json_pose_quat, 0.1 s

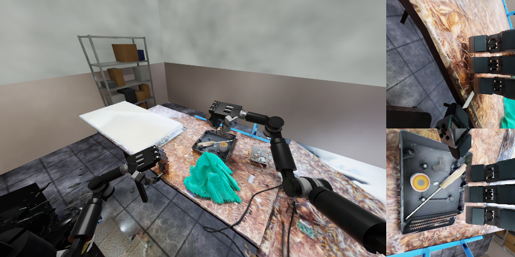R 665 -136 172, 14 -2 -99, -91 -40 -12, 18, tips -113 -70 126, -94 -93 123, -70 -111 123, -47 -128 115. L 489 171 2, 16 -25 -95, 84 -47 26, 28, tips -111 66 130, -105 107 125, -76 119 124, -52 137 120. Base. Camera 34 1 600, 83 -1 -55, 0 -100 0
{"right": {"position": [0.665, -0.136, 0.172], "rotation": [0.029, -0.834, 0.547, -0.066], "gripper": 0.018, "thumb": [-0.113, -0.070, 0.126], "index": [-0.094, -0.093, 0.123], "middle": [-0.070, -0.111, 0.123], "ring": [-0.047, -0.128, 0.115]}, "left": {"position": [0.489, 0.171, 0.002], "rotation": [0.150, 0.857, 0.493, 0.004], "gripper": 0.028, "thumb": [-0.111, 0.066, 0.130], "index": [-0.105, 0.107, 0.125], "middle": [-0.076, 0.119, 0.124], "ring": [-0.052, 0.137, 0.120]}, "base": [0.000, 0.000, 0.000]}

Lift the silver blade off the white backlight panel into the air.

{"right": {"index": [-0.095, -0.093, 0.123], "middle": [-0.071, -0.111, 0.123]}, "left": {"position": [0.490, 0.171, 0.003], "rotation": [0.150, 0.857, 0.493, 0.003], "gripper": 0.027, "thumb": [-0.111, 0.066, 0.131]}}
